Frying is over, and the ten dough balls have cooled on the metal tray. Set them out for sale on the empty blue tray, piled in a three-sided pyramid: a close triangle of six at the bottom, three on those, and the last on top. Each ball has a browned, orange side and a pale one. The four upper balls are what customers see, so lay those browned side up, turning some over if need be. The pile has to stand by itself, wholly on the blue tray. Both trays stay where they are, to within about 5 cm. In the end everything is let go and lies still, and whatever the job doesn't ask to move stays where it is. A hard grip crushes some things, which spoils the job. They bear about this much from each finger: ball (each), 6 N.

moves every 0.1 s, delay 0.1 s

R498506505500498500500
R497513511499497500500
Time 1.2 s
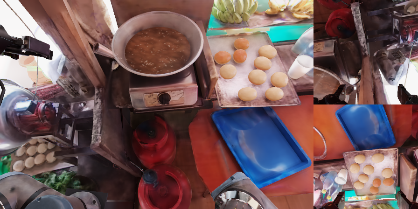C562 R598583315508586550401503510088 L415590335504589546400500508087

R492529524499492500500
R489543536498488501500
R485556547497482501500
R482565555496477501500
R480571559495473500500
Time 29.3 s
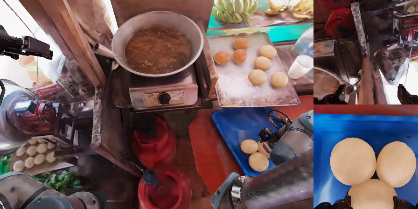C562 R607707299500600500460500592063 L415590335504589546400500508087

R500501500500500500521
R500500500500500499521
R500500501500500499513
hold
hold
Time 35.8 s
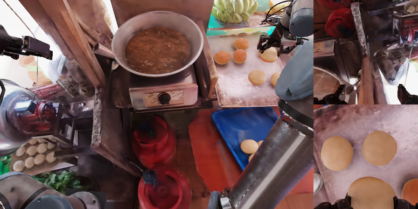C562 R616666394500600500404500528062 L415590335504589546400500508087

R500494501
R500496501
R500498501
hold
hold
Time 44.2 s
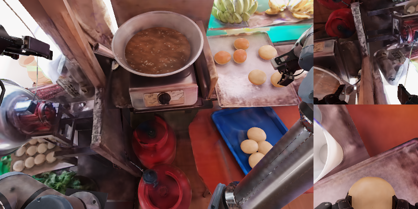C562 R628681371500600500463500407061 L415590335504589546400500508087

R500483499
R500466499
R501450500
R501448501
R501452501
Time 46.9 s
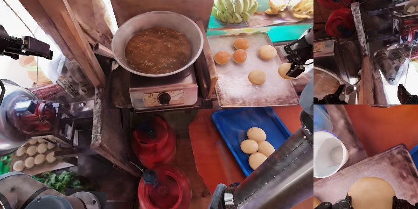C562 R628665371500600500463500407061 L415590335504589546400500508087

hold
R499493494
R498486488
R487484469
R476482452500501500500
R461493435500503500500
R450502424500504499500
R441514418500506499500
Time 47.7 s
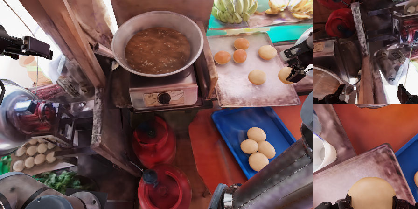C562 R623662361499600500463499407061 L415590335504589546400500508087

R436522416500507499500
R432529416500507500500
R431533416501508500500
R432536419501508500500
R433538423501508500500
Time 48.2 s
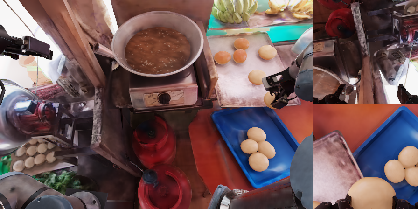C562 R604669336500600499456499410061 L415590335504589546400500508087

R440539435500507500500
R447539446500506500500
R462546467500505500500
R474552485500504500500
R484562497
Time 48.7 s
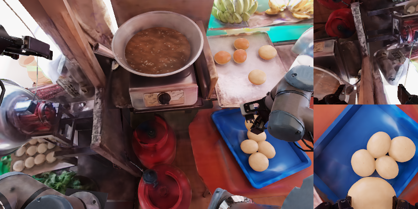C562 R587681318500600500450500413061 L415590335504589546400500508087

R491571503
R495568503
R497562502
R498549501
R499537500
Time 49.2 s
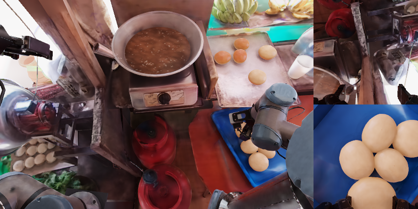C562 R584700318500600500448499414061 L415590335504589546400500508087

R499524500
R500515500
R500508500501501500521
R500503500501500500521
R500501500500500500521
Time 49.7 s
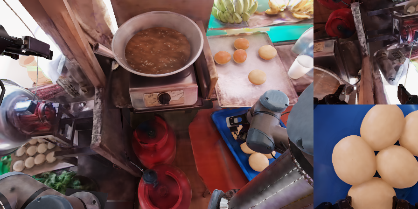C562 R583708318500600500448500414061 L415590335504589546400500508087

R500500500500500500521
R500500501500500500513
hold
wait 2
R500489501
R500479500
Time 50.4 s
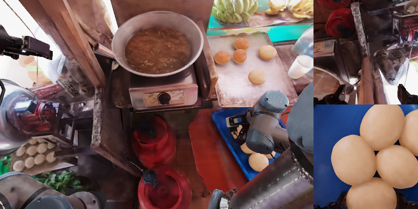C562 R583708317500600500448500415082 L415590335504589546400500508087

R501455496
R502434492
R505417482500500500506
R508406472500500500506
R514405481500500500506
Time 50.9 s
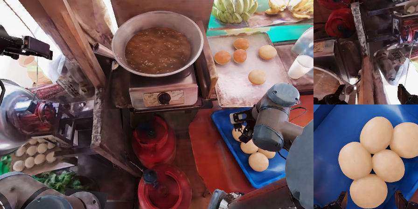C562 R584694316500600500448499415082 L415590335504589546400500508087

R520408491500499500506
R529416521
R537422546
R543433569501498499500
R547441585
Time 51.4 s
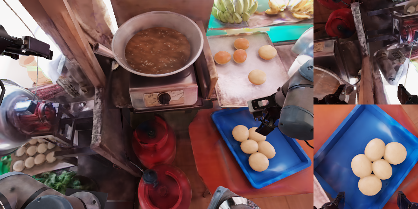C562 R591668317500600500449499414088 L415590335504589546400500508087

R549450595500497500500
R549456601500497500500
R549460605500497500500
R548463607500497500500
R548465608500497500500
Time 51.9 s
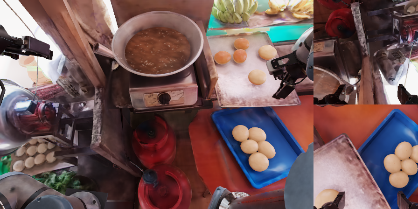C562 R605652346500600500451500413088 L415590335504589546400500508087

R547467608500497500500
R547472610500497500500
R546476611500497500500
R541490610500497500500
R536503607
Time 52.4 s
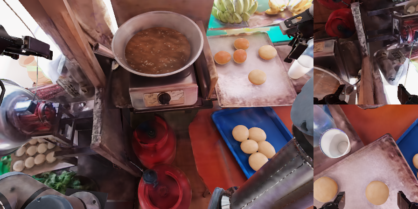C562 R620642379500600500453500411088 L415590335504589546400500508087

R524529593
R513551579
R504565561
R498572547
R497564532
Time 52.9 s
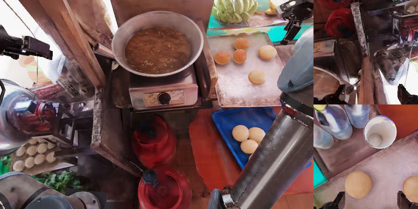C562 R627651406500600500455500411088 L415590335504589546400500508087

R497554521
R498537513
R499523507
R499513503
R499507501
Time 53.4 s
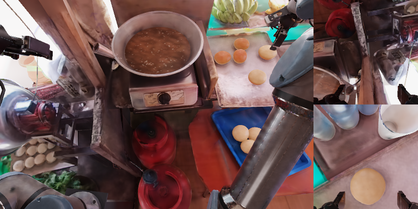C562 R626665412500600500455500411088 L415590335504589546400500508087

R499504500
R499503500
R500502500
hold
hold
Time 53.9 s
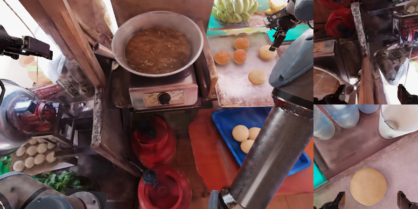C562 R626667413500600500455500411088 L415590335504589546400500508087

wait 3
R501509501
R502518502
R502531503
R502542503
R502541502
R502538501
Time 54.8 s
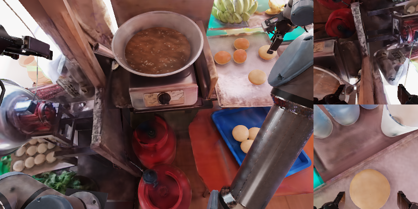C562 R626673413500600500455500411088 L415590335504589546400500508087

R501527500500499500477
R501518500500499500477
R500510500500499500477
R500506500
R500503500500500500485
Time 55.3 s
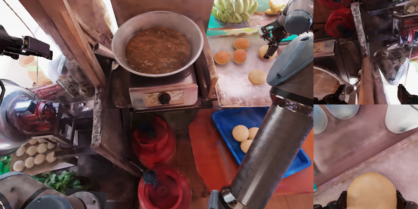C562 R627681413500600500456500410072 L415590335504589546400500508087

R500503500
R500493500
R500483500
R500466500
R501449500
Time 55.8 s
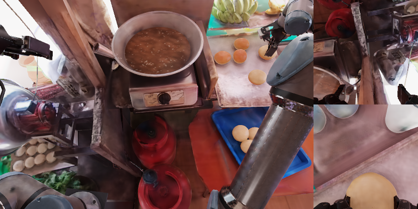C562 R627681413500600499456499410064 L415590335504589546400500508087

R501446501
R501450501
R501463501
R501474501
R501483501
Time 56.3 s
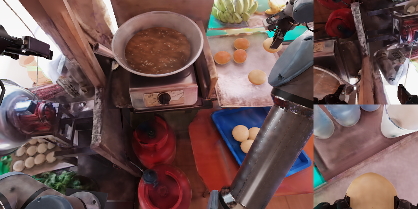C562 R627669413500600499456499410064 L415590335504589546400500508087

R501489501
R501493501
R501496501
R500499500
hold
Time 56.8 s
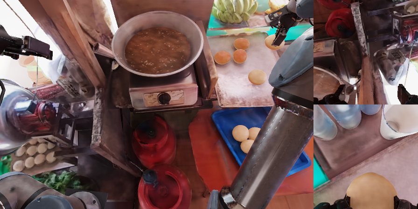C562 R627665413500600500456500410064 L415590335504589546400500508087

R500503500
R500503500
R500504499
R499503499
R499503499
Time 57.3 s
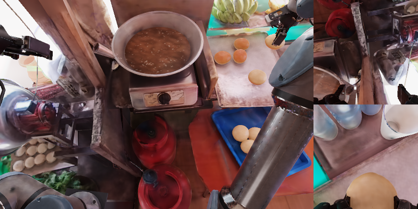C562 R627665414500600500456500410064 L415590335504589546400500508087

R500502500
hold
hold
hold
hold
hold
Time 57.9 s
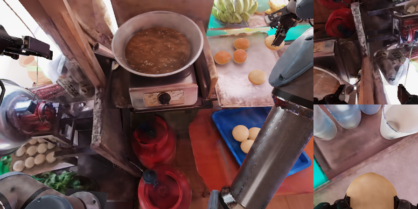C562 R627666413500600500456500410064 L415590335504589546400500508087

R499499491
R498499482500498500500
R496499460500495500500
R495497441501492500500
R493498421501489500500
R491499406501487500500
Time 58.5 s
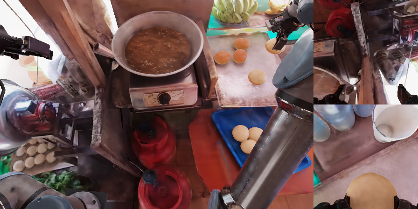C562 R626666406500600500459499409064 L415590335504589546400500508087

R490499397500484500500
R489500392500482499500
R489501390500481499500
R489502389500480499500
R489504389500480500500
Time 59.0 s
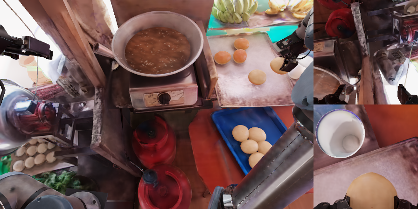C562 R624666376500600500474500403064 L415590335504589546400500508087

R489507389500479500500
R489513390500479500500
R489518391500479500500
R489530396501479500500
R489540400501480500500
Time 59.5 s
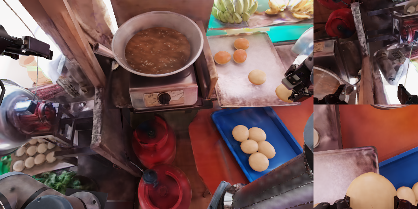C562 R621669343500600499496499400064 L415590335504589546400500508087

R490557411501481500500
R490571421500482500500
R492579440500484500500
R493583455500486500500
R495576470500489500500
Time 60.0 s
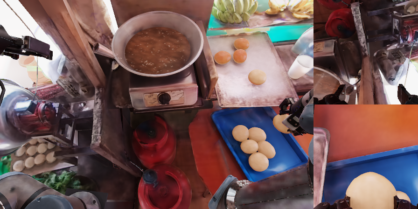C562 R619686318500600500516500401064 L415590335504589546400500508087

R496567482500492500500
R497552489500495500500
R498540494
R498526496
R499516498
